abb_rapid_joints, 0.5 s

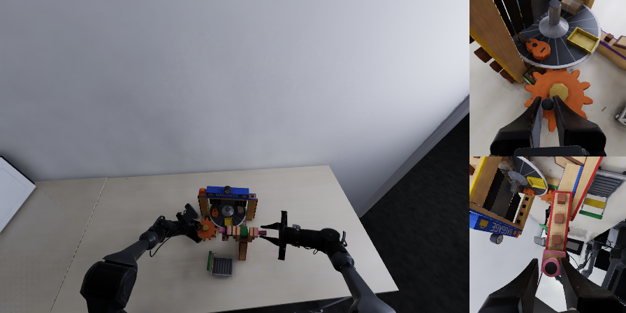R joints -6 77 -40 77 67 44, 265 -131 245, 32 87 -37, -92 19 -34, 26. L joints -11 101 -49 -69 27 97, 364 136 96, 42 -50 -76, -76 -65 1, 15. Camera -40 7 971, 69 -4 -72, -3 -100 2
T_ROB_R: MoveAbsJ [-5.6,76.8,-40.2,76.7,66.8,44.1], vmax, fine, tool0;
T_ROB_R: g_MoveTo 25.8;
T_ROB_L: MoveAbsJ [-11.1,101.0,-49.0,-68.8,26.9,97.0], vmax, fine, tool0;
T_ROB_L: g_MoveTo 14.7;

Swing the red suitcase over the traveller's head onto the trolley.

T_ROB_R: MoveAbsJ [-5.9,70.0,-30.3,77.8,64.3,24.3], vmax, fine, tool0;
T_ROB_R: g_MoveTo 25.6;
T_ROB_L: MoveAbsJ [-11.4,100.9,-48.6,-68.9,26.6,96.7], vmax, fine, tool0;
T_ROB_L: g_MoveTo 10.5;
